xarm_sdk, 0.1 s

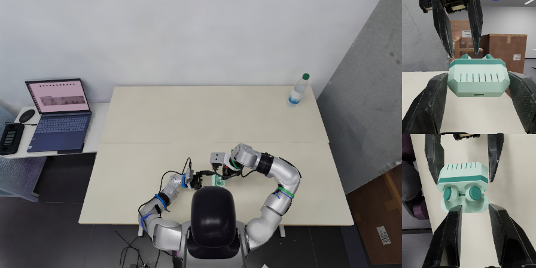R 241 -51 168, -13 33 -93, 97 -14 -19, 22. L 230 -14 138, -8 -95 31, -100 9 0, 53. Camera -98 26 1049, 52 1 -85, 0 -100 -2
right.set_servo_cartesian([241.1, -51.4, 167.7, -168.5, -17.7, 78.0])
right.set_gripper_position(234)
left.set_servo_cartesian([229.8, -13.9, 137.9, 0.4, -72.2, 84.7])
left.set_gripper_position(556)

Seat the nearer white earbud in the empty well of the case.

right.set_servo_cartesian([233.0, -60.4, 171.0, -172.6, -22.7, 80.4])
right.set_gripper_position(191)
left.set_servo_cartesian([229.9, -14.0, 138.1, 0.2, -72.2, 84.8])
left.set_gripper_position(398)
